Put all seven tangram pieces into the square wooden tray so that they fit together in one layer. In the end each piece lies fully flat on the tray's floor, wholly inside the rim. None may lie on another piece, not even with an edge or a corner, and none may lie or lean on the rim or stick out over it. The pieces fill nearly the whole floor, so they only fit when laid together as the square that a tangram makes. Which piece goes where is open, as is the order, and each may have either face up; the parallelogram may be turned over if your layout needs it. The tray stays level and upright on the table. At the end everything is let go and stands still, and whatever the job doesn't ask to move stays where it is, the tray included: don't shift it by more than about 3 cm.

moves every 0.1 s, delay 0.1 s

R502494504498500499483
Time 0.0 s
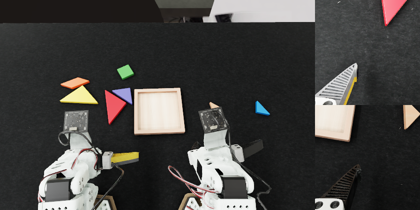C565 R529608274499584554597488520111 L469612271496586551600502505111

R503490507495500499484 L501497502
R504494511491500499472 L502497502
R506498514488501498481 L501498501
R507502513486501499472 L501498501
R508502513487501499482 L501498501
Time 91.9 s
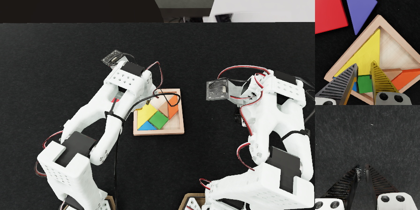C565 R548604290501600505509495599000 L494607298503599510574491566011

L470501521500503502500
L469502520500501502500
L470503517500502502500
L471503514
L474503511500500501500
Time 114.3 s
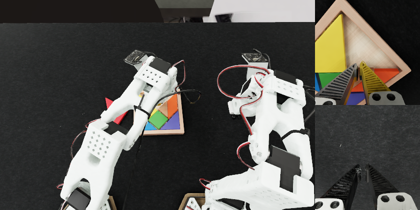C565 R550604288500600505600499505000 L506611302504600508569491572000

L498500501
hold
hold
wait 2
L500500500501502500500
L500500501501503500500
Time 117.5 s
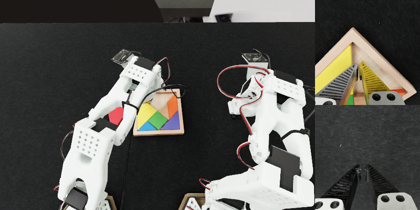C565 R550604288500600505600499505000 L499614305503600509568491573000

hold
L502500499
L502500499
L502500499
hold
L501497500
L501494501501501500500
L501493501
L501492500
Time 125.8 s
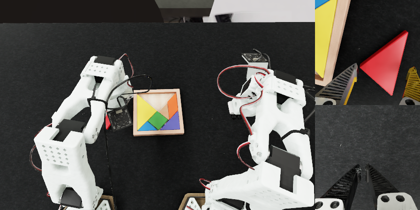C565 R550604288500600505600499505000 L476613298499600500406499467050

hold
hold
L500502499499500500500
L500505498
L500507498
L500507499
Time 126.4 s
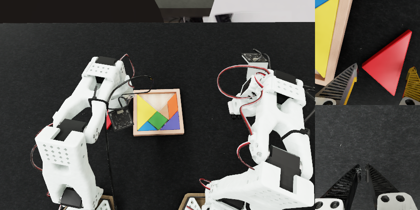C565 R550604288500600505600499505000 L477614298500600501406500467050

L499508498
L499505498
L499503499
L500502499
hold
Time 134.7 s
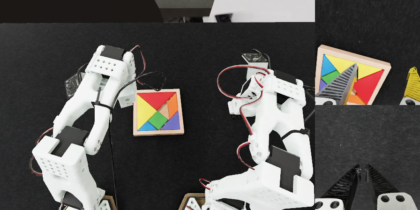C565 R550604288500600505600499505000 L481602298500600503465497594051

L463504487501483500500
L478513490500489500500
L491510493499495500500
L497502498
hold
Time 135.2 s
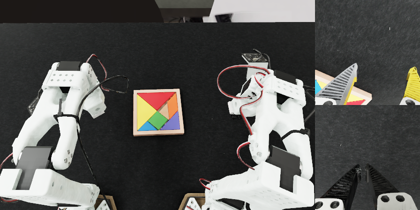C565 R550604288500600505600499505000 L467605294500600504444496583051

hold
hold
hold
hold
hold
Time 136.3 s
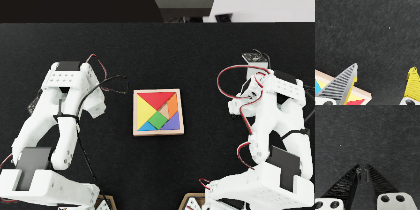C565 R550604288500600505600499505000 L467604294500600505444496583051

done
